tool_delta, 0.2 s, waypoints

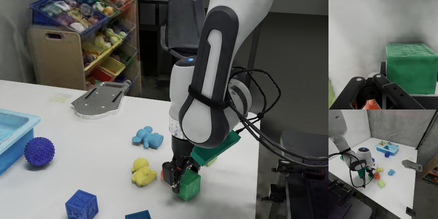R 54 615 672, 0 100 0, -73 0 -69, 66. Camera 644, 0 50 86, 100 0 0

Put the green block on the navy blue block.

R500499500500500498459
